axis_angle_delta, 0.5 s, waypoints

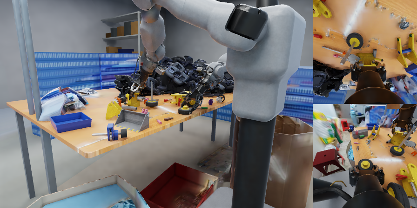R 352 -12 13, 17 69 -71, 97 -26 -1, 76. L 633 110 66, 49 13 -86, -34 94 -5, 78. Camera -249 853 295, 67 -71 -23, -73 -68 0

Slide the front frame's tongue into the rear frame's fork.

right position: 0.0 0.0 0.0; rotation: 0.19 0.40 0.90 0.1; gripper: 3.5
left position: -0.2 0.0 2.9; rotation: -0.69 0.54 0.48 4.3; gripper: 3.7
